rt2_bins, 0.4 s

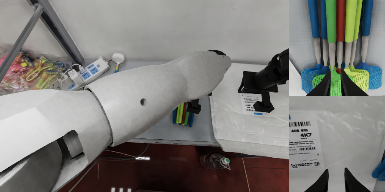R 654 -212 81, 13 -1 -99, 9 100 0, 23. L 645 -10 65, 14 -4 -99, 20 98 -1, 14. Base. Head 0 58. Camera 373 154 572, 43 5 -90, 6 -100 -2

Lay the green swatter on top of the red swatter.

0 128 128 128 128 128 128 191 123 122 130 128 127 126 216 128 128 128 128 128
